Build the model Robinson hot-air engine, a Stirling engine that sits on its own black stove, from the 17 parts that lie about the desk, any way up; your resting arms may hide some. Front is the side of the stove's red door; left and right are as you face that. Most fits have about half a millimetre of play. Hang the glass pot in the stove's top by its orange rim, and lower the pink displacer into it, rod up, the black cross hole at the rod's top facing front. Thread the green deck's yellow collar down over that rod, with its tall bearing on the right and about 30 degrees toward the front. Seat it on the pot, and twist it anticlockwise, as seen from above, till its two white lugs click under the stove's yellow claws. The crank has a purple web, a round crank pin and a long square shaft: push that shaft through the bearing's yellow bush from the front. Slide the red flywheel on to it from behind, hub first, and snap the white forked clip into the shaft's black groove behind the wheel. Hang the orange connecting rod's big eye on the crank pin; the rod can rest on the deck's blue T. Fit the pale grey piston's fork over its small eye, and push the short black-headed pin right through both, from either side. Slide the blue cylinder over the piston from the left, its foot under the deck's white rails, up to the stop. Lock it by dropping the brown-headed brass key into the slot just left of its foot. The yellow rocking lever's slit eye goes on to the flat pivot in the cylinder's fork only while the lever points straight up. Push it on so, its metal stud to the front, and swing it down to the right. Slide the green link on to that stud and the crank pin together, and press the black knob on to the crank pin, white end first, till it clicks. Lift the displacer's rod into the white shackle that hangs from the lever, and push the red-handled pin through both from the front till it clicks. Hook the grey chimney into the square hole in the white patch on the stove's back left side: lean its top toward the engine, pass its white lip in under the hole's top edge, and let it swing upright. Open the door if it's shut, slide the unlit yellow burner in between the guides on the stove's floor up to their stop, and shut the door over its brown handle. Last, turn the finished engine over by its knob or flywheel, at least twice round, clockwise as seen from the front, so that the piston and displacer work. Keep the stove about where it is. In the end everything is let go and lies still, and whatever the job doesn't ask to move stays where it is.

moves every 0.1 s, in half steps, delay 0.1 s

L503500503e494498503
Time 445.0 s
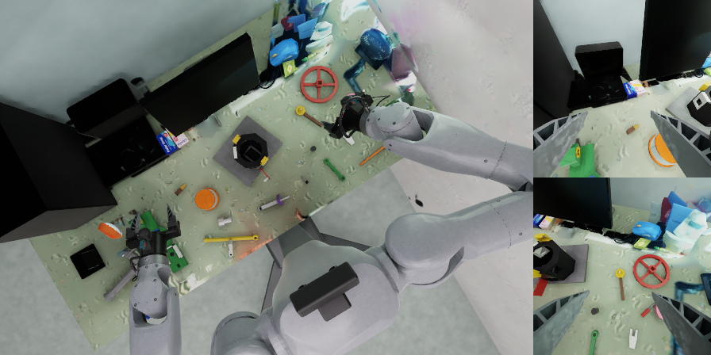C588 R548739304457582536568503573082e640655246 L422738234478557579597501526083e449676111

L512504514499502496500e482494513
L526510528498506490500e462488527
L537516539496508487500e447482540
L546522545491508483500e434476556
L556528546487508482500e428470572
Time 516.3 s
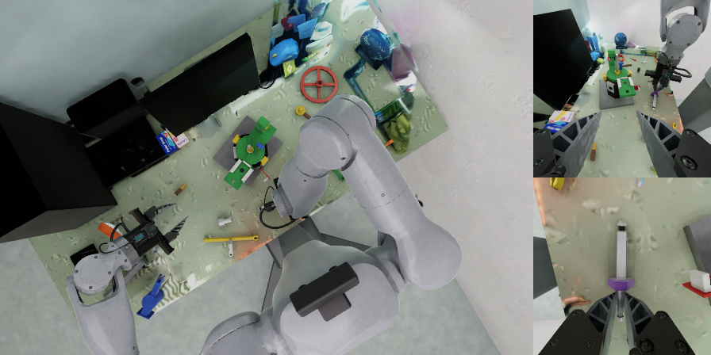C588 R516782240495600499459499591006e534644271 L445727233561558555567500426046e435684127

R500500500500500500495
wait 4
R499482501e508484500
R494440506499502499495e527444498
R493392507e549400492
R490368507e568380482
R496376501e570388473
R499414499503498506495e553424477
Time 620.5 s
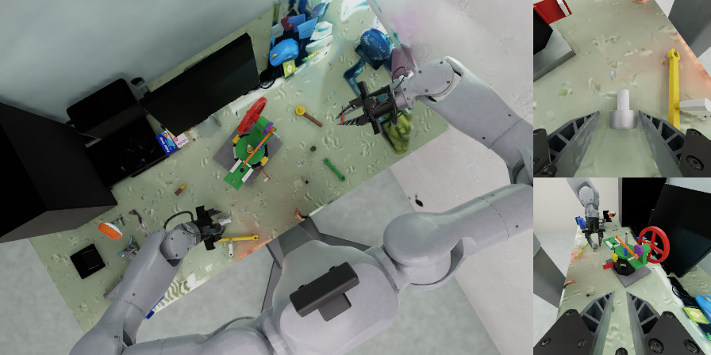C588 R550728293422557475470500595014e638658250 L466787222547586521524510404051e420671159

hold
hold
hold
L499502499500500500460
L499502499500500500460
L499502499500500500462
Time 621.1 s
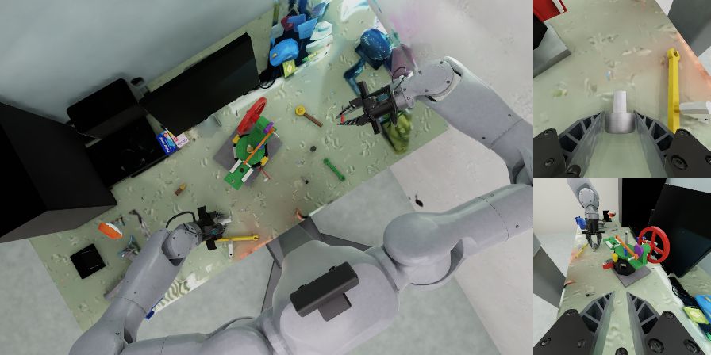C588 R550728293422557475470500595014e638658250 L466787222546586521525510404035e420672160

L500500500500500500465
L500500500500500500465
L500502500500500500465
L500502500
L499500499
L499500499
hold
L501460504499496499490
L503418508499490499490
L510406532503476500490
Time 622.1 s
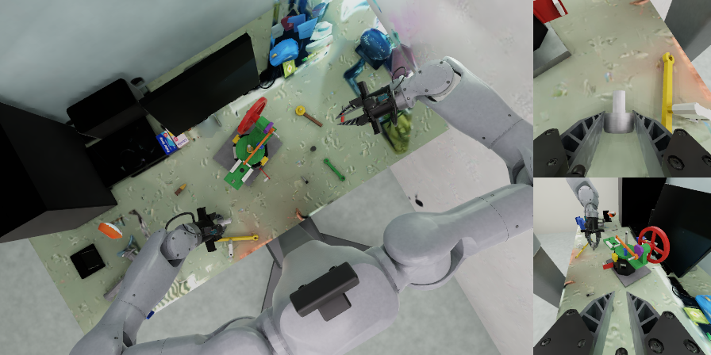C588 R550728293422557475470500595014e638658250 L466780221546586520527507404035e420670157

L515418545501466501490
L519424546500464500490
L518422545499464501490
L519424546499466501490
L522424549500466503490
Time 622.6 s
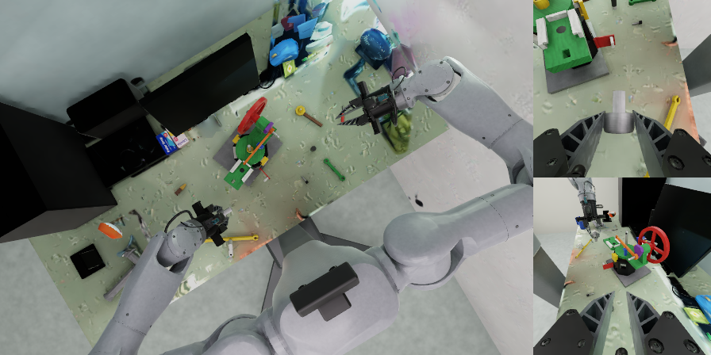C588 R550728293422557475470500595014e638658250 L470761231536588531558505419035e421666150

L521434551497466503490
L525440555497466503490
L525454560497466503490
L531466560497468500490
L522484535499484499490
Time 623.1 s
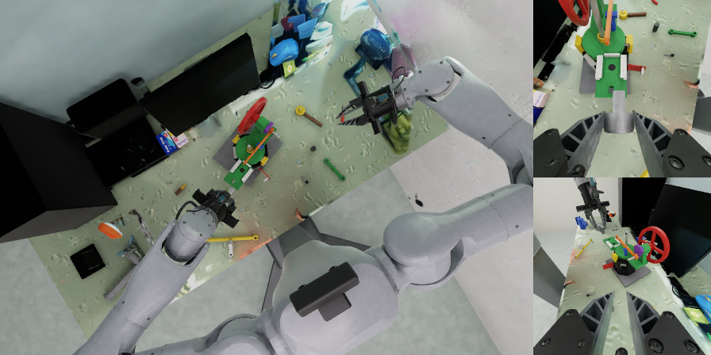C588 R550728293422557475470500595014e638658250 L475749245522590538583503444036e420665159

L520494531499488499490
L516500538497478500490
L520500539497482500490e500492566
L517500525499490499490e501484545
L507500524
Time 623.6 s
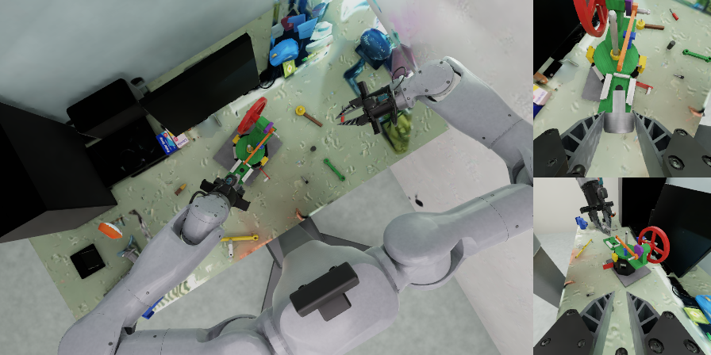C588 R550728293422557475470500595014e638658250 L479748253518591538590501456036e419666171

L507500521500496500490
L509500520
L509500517500496500490
L509502514e503488523
L507500513e503484523
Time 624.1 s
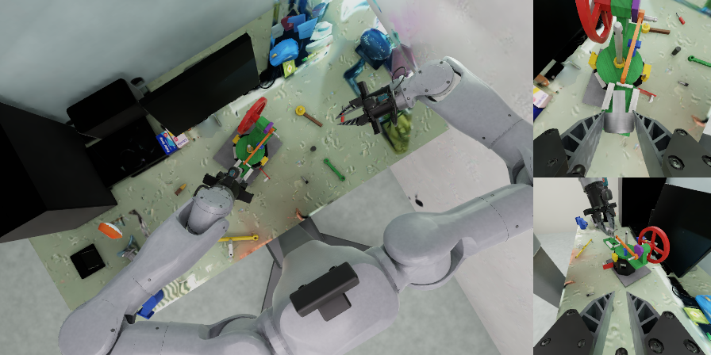C588 R550728293422557475470500595014e638658250 L481749257517591538591501459036e420665178

L503498511501498501490
L504498513
L504500513
L503500508
L501498504
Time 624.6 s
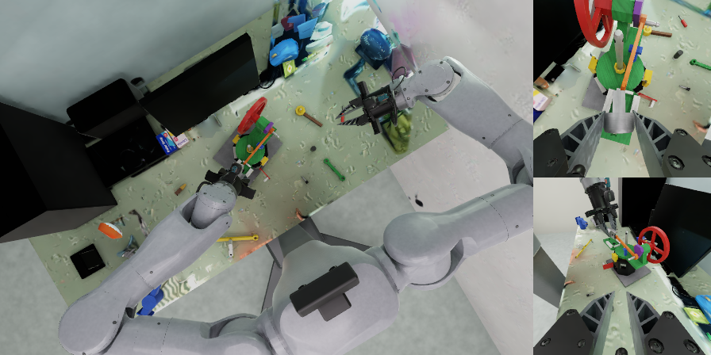C588 R550728293422557475470500595014e638658250 L481749259515591539592501460036e420663181

hold
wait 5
L504500499499498499490
L507498496
L506498497
L504500499
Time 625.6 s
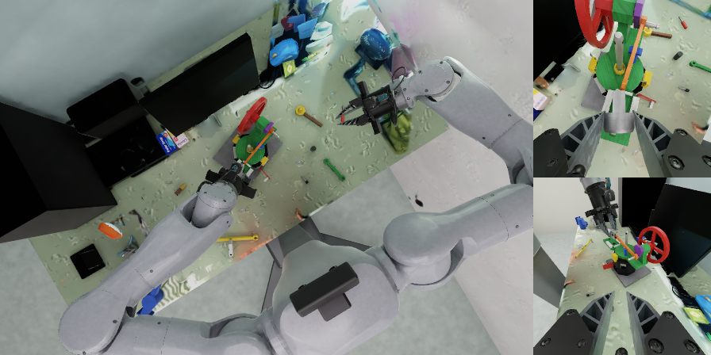C588 R550728293422557475470500595014e638658250 L482749259516591539592501461036e420663182

hold
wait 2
L506500503
L507500507
L507500507
L504500507
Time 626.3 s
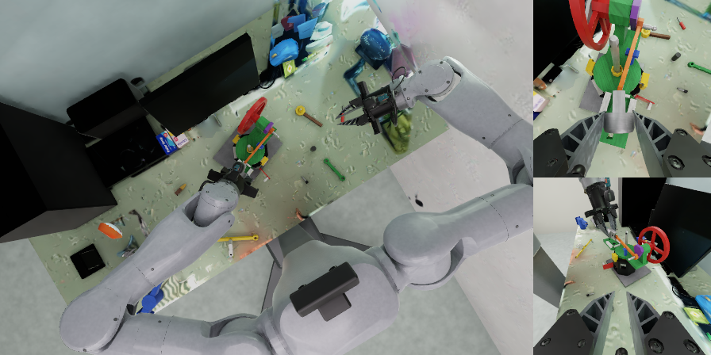C588 R550728293422557475470500595014e638658250 L483749260516591539592501461036e421663183

L504500507
L504502507
L500502506
L496500504e501486504
L492500506e501484501
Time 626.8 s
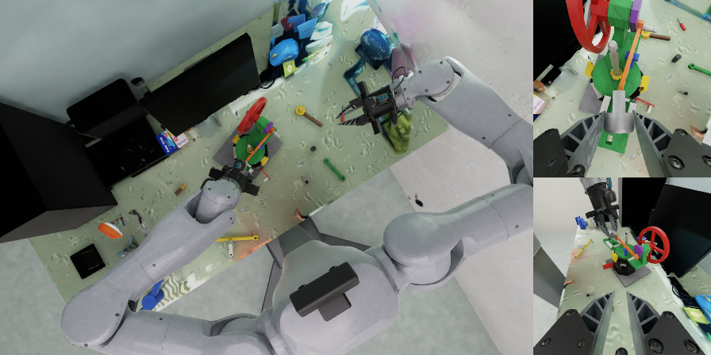C588 R550728293422557475470500595014e638658250 L484749261516591539592500461036e421663185

L489500506
L490500507
L492500506
L492500506499514499490
L493500504500526497490
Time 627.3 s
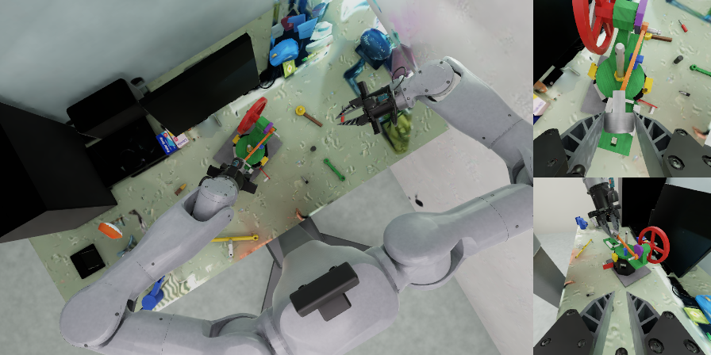C588 R550728293422557475470500595014e638658250 L484749262519591537590499456036e421661186

L487500507499526499490
L489500506499528499490e504470510
L493500507500518500490e506470514
L496500504500510503490
L503500503499508501490
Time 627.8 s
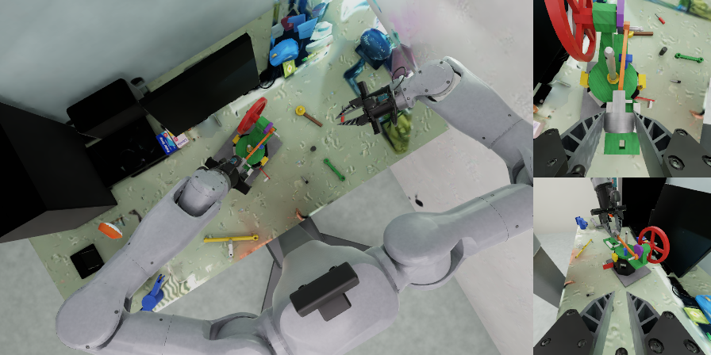C588 R550728293422557475470500595014e638658250 L483749263527590533580497440036e422657187

L503500503500506500490
L504502501
L507502501
L507502501
L504502499e503490508
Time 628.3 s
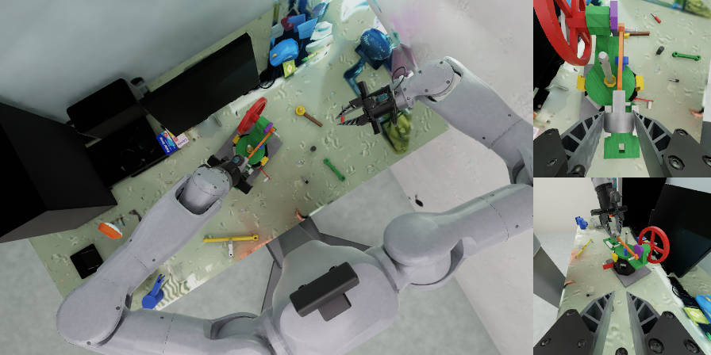C588 R550728293422557475470500595014e638658250 L484749264528591532578498437036e423656189

Le503490506
hold
hold
hold
R497500500e500500500
R492504500500502503500e499502501
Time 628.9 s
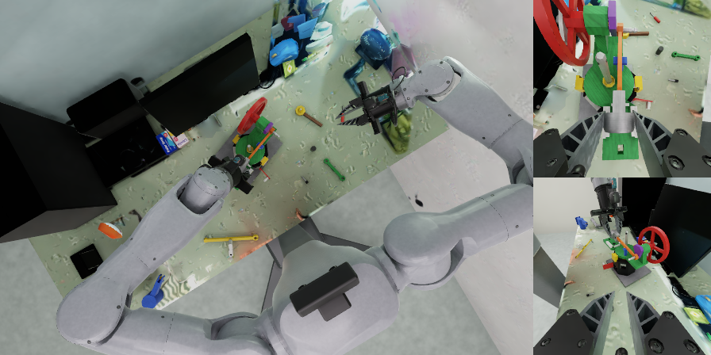C588 R550728293422557475470500595014e638659251 L484750264528591532578498437036e423656189

R482508502499506504500e500504503
R473514499497510506500e499508504
R465518499497512506500e497512506
R458518501496514507500e496514510
R451520502494518509500e495516511
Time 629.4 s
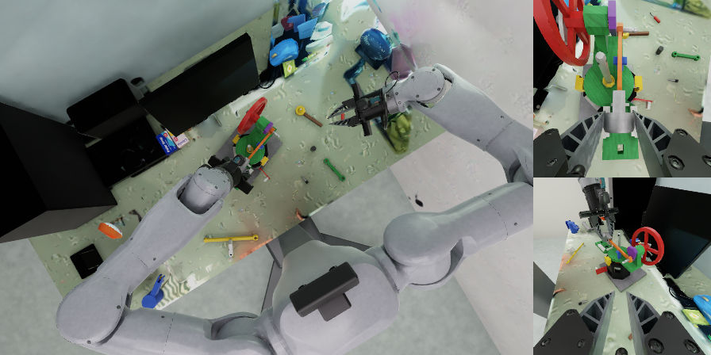C588 R544731295418554482478500598014e637660252 L484750264528591532578498437036e423655189

R449528498493520507500e495518511
R448534494492522506500e493522513
R446536492489524506500e492524514
R446538492489524506500e492526514
R449540489489526503500e490526513
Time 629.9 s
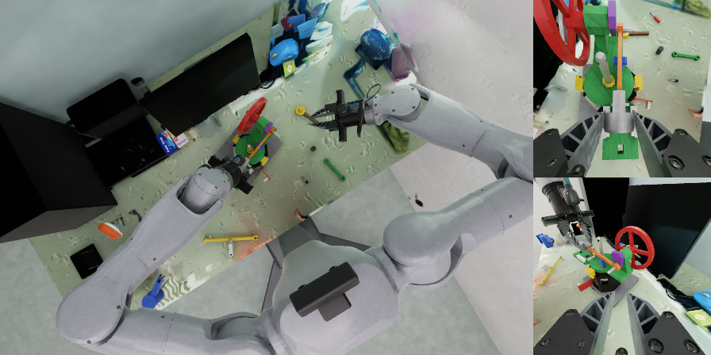C588 R529739296412548499502506600014e635666255 L484750264528591532578498437036e423655189

R454548484489528500500e490526513
R461552477487528499500e489528511
R467556471484530496500e489530511
R474560466484530493500e487530510
R481562456484526490500e487532510
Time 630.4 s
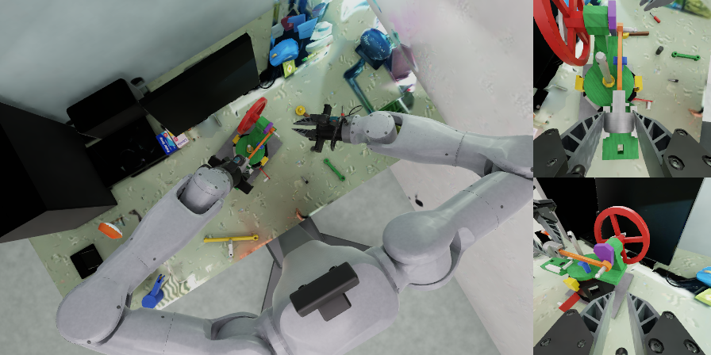C588 R520752293416551520532515594014e633673258 L484750264528591532578498437036e423655189

R488562452484526488500e487532510
R495560448484526485500e486530509
R502558441484524482500e487530507
R509554436486522480500e486530506
R516552432487518479500e486530506
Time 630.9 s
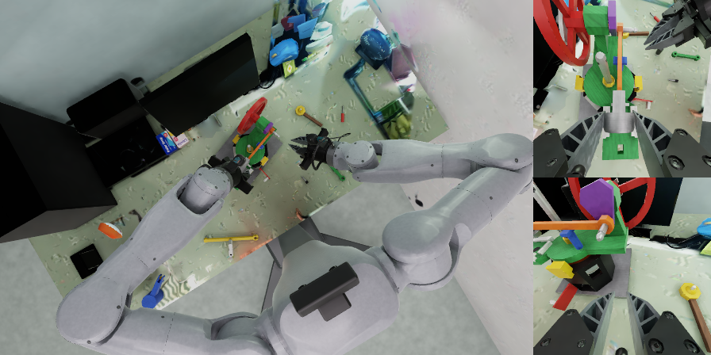C588 R521766284431565532555518582014e630680260 L484750264528591532578498437036e423655189

R520548430487516479500e487530504
R524540429488514478500e486528503
R527534429488512478500e487528502
R529528430490510479500e487526502
R530522434493508479500e487524502
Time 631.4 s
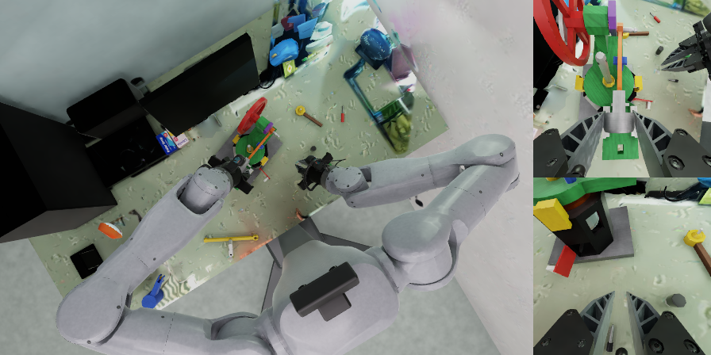C588 R529778266453581534571511570014e626687260 L484750264528591532578498437036e423655189

R529518439491506480500e489522500
R527512446493504482500e490520499
R526508453496504485500e492516500
R522506457496502487500e492514500
R519504466496500490500e494510500
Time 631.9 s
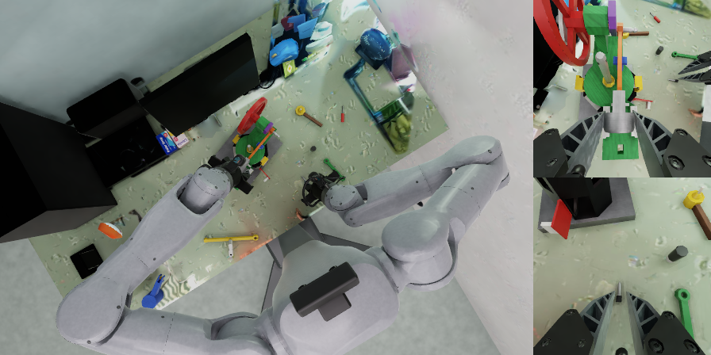C588 R536781255468589533575502566014e624691260 L484750264528591532578498437036e423655189

R512502476497500492500e496508499
R508500486e497506500
R500500492e499502499
hold
hold
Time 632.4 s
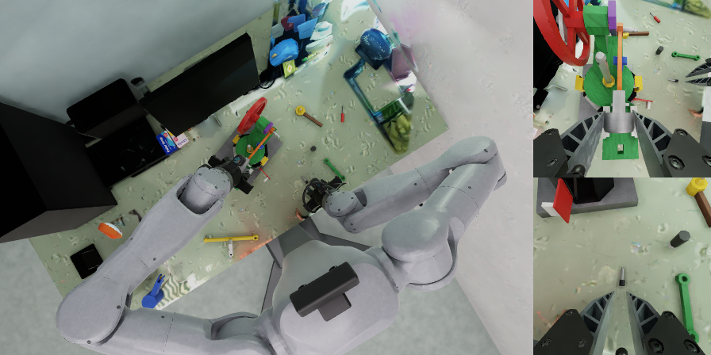C588 R538781251472591531575500566014e623693260 L484750264528591532578498437036e423655189

hold
hold
R500506503500500500511
R499510504500500500511
R497514506500500500506
R496512504
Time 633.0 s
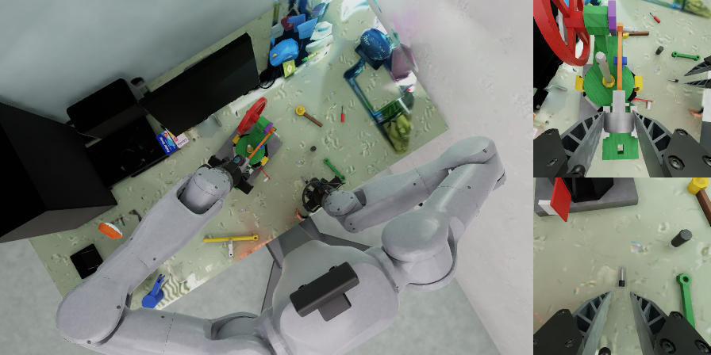C588 R538783252472591531575500566024e623693260 L484750264528591532578498437036e423655189

R496512504
R496510504
R499510504
R499508504500498500500
R499508504
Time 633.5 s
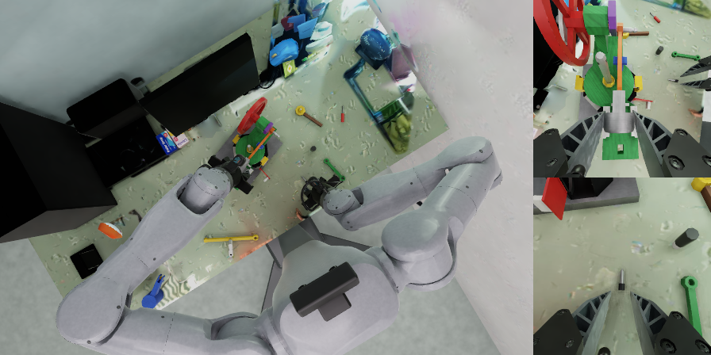C588 R538785252472591531575500566024e622695261 L484750264528591532578498437036e423655189

R497508503
R496508504
R496508504
R497508506
R497508506
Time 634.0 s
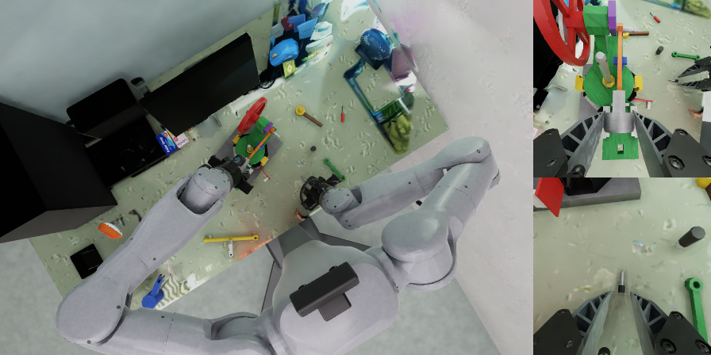C588 R537787253472591531574500567024e621695261 L484750264528591532578498437036e423655189

R497508506
R496508504501498501500
R496504504
hold
hold
